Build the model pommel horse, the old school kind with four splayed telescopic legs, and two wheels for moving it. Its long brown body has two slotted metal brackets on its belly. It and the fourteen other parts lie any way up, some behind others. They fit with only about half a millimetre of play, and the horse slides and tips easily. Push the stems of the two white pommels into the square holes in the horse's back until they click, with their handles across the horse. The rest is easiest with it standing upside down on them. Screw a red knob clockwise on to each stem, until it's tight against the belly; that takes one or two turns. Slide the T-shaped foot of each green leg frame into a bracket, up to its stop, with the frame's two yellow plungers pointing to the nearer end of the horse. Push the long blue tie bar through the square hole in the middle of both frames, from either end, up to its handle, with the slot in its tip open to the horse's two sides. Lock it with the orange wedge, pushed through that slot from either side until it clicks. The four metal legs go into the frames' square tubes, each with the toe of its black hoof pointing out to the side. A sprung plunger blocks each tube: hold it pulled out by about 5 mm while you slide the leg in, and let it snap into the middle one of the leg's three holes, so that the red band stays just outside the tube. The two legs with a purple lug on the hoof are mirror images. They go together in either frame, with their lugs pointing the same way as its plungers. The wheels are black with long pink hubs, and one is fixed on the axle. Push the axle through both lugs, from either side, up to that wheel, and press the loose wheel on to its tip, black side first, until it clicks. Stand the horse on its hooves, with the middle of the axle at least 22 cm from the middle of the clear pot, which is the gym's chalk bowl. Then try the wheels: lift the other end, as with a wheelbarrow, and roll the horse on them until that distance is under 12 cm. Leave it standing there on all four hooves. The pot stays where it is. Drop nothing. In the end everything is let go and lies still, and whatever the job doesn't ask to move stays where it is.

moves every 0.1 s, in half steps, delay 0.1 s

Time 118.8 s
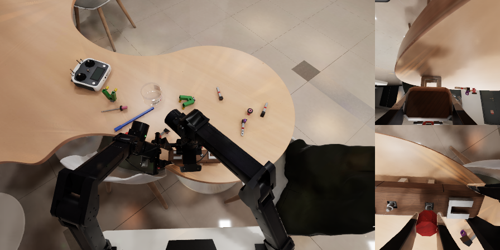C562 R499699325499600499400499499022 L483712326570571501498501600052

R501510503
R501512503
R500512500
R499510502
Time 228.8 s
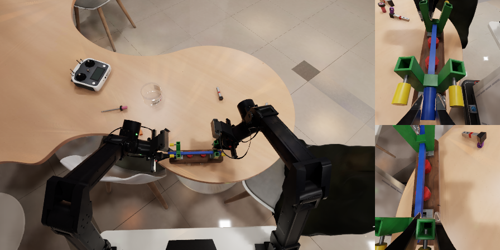C562 R524695330430569483500523597016 L485699324585553502506494400016

R486498495 L521500502
R486500495 L519500501
R486500495 L519500501
R486498495 L521500502
R486498495 L521498502
R486498495 L519498501
R486500495 L519500501
R486498495 L519500501
R486498495 L521500502
R486500495 L513500502
R486500495 L507500500502500501490
R486498495 L512500501
R486498495 L519500501
R486500495 L522500500
R486498495 L525500502
R486498495 L528500502
R486498495 L530500501
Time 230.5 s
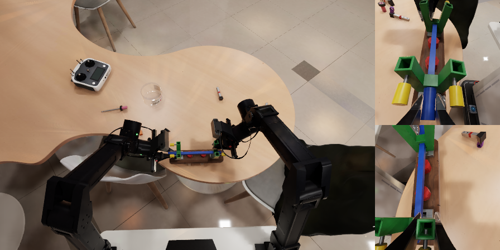C562 R524695331430569484500523597016 L485699324585553502506494400016

R485498494 L528500502
R483498493 L526500501
R481498492 L526500501
R481498492 L526500501
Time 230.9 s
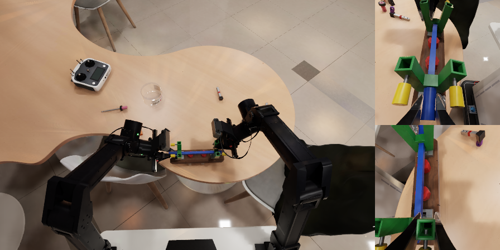C562 R524695331430570484501523597016 L485699324584553502507493400016

R481498492499496504490 L524500500
R480498494499496504490 L524500500
R480498494499496504490 L523500501
R480498494499496504490 L523500501
R481498492498496506490 L524500500
R480498494498496506490 L523500501
R480498494498496506490 L523500501
R480498491498496506490 L523500501
R480498491498496506490 L524500500
R481498492499494509490 L522500500
R481498492499494512490 L519498501
R481496492498492513490 L516498501
R481496492498492513490 L514500500
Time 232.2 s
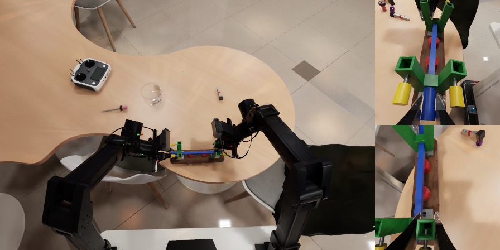C562 R524695331430569484500523597016 L486699324584554502507493400016

R484496492497492515490 L513500499
R488496492498494513490 L512500501
R488496492497494515490 L512500501
R490496493498494513490 L512500501
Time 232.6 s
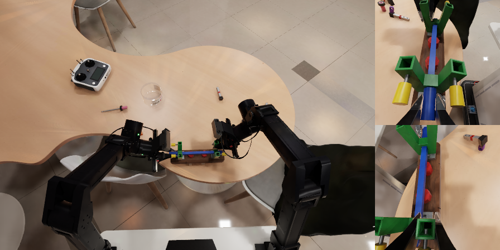C562 R524695330428566482496523597016 L486699324584554502507493400016

R490496493498496511490 L512500501
R490496493497496508490 L512500501
R490496493497498508490 L512500501
R490496493497498508490 L512500501
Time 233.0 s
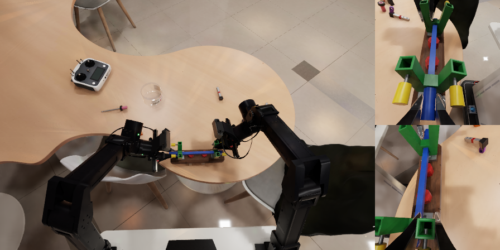C562 R524695330427565481495523597016 L486699324584554502507493400016

R490496493497498508490 L512500501
R490496493498498506490 L512500501
R490496493498498506490 L511500502
R490496493498498506490 L512500501
R490496493498498506490 L512500501
R490496493498498506490 L511500502
R489496495498498506490 L511500502
R490496493498498506490 L512500501
R490496493498498506490 L512500501
R491496496499498502490 L506502502504502498490
R492498497499498497490 L502504501502500497490
R494498498501500496490 L500504500
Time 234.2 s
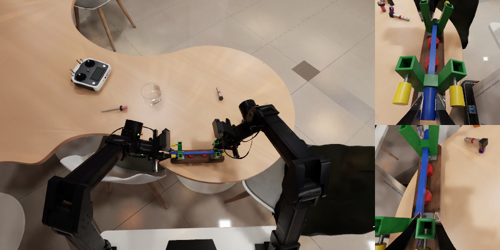C562 R524695330427566481495522597016 L486699324585553502507494400016

R496500499501500496490 L498504499501500496490
hold
hold
hold
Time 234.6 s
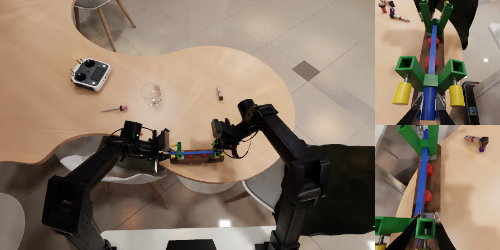C562 R523695330428567481496523597016 L486699324585552502507494400016

hold
hold
hold
L502500501500500500517
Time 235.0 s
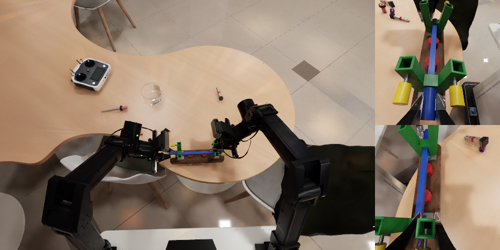C562 R523695330428567481496523597016 L485699324586552502507494400016

L502500501500500500517
L499502502500500500513
L490506508
L493504507
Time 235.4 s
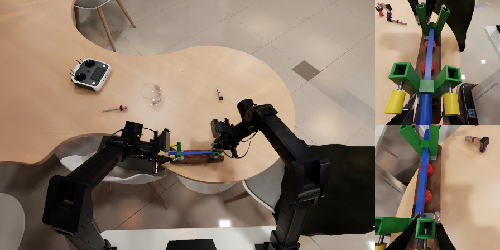C562 R523695330428567481495523597016 L487699323587550501505493400031

L494504505
L494504505
L468486505
R503500502 L441468501
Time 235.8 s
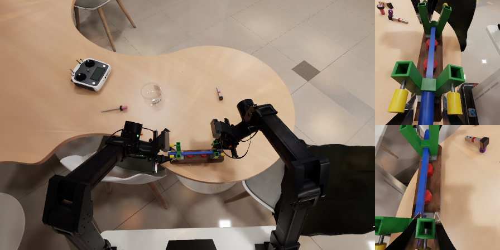C562 R523695330428567481495523597016 L485699324586551502506493400031

L435482507492486516500
L448502508482476526500
L459530521476462539500
L460542531472450544500
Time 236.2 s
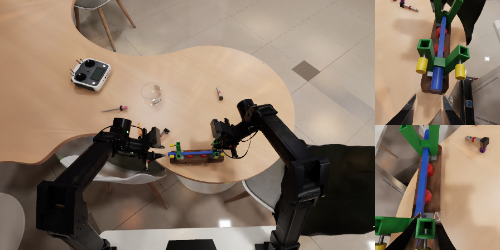C562 R523695330428567481495523597016 L474699327577563508521487403031

L456542543475434544500
L452538549480424544500
L448532554487416540500
L447528553494412534500
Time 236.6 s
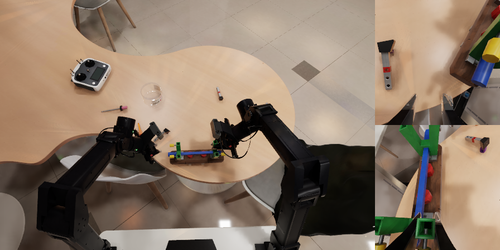C562 R523695330428567481495523597016 L466708335548584525563486424031

L447520553502410526500
L448516552508410520500
L450512548515410513500
L451510544523410509500
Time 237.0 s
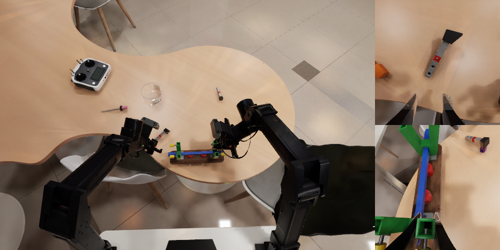C562 R523695330428567481495523597016 L457712344516588545595499467031

L455502537527416504500
L458494534529422500500
L465490527527438499500
L470490519526448498500
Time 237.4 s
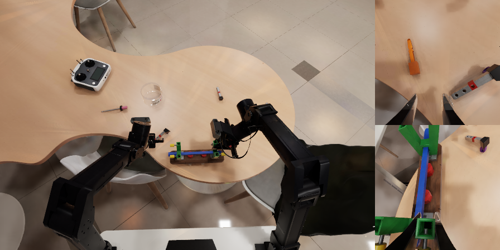C562 R523695330428567481495523597016 L450712350490580560599502513031

L477490513523460499500
L480490511520466499500
L486492507512480501500
L491494503506490502500
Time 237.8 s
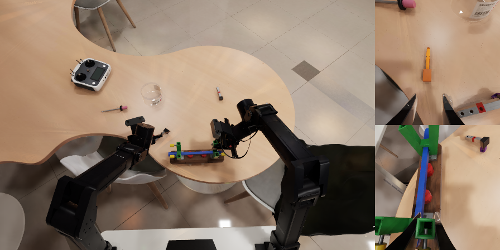C562 R523695330428567481495523597016 L447711352480574565595498532031

L493496503503494502500
L493496503502496504500
L493498503
L494496501
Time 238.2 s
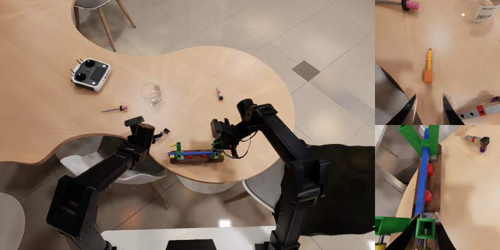C562 R523695330428567481495523597016 L447711352479573565594498533031

L496496502
L499496502
hold
L497512512
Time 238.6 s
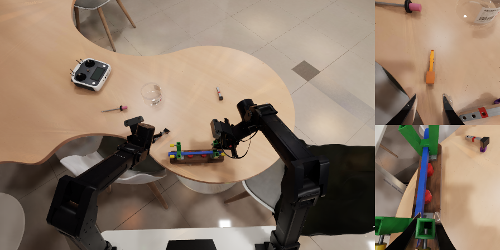C562 R523695330428567481495523597016 L447711352478573565594499534031

L490526525
L488532528
L489530527
L496522524499504497500
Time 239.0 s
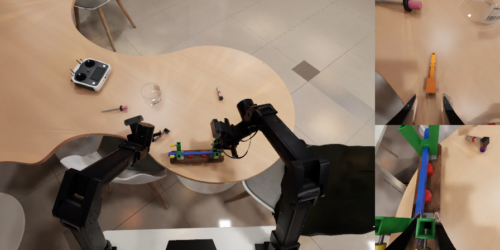C562 R523695330428567481495523597016 L445716356476573565594500535031

L495520521
L497516515
L499514512
L502508508
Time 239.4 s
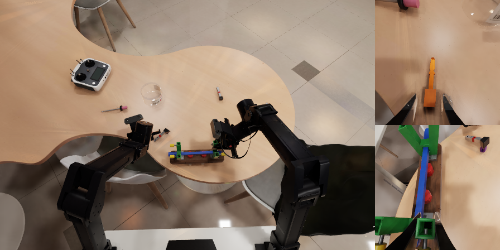C562 R523695330428567481495523597016 L444719359477573565594499534031

L501502506
hold
hold
hold
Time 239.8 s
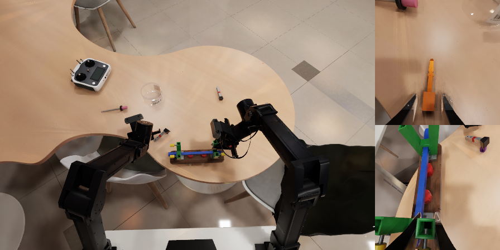C562 R523695330428567481495523597016 L444719360478573565594499534031

hold
L500500500498500499475
L500500500498500499475
L499502497498500499486
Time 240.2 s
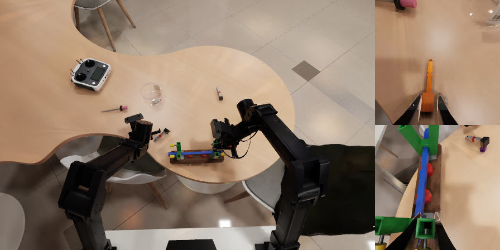C562 R523695330428567481495523597016 L444719360479573565594498533014

L499504497500500500494
L499504497500500500494
L499502497500500500494
L499502497
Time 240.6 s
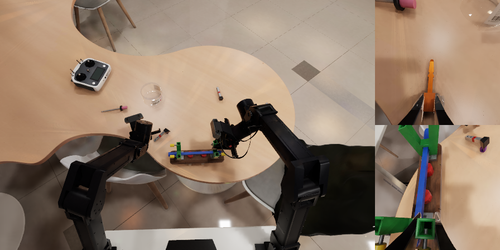C562 R523695330428567481495523597016 L444719360479573565594498533013

L499502497
L499502497
L499502497
L499502497
L499502497
L499502497
L499502497
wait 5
R500500500500500500521
